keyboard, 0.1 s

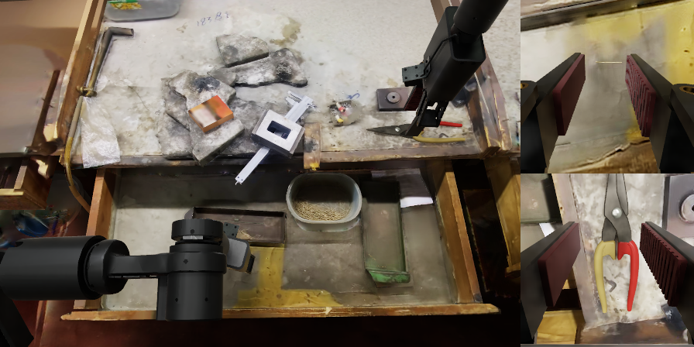R 261 592 409, 0 100 6, 10 -6 99, 47. L -94 755 181, -2 99 14, 96 5 -26, 33. Camera 656, -4 89 45, 100 4 0

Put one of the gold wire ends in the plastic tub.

L> d1 f6
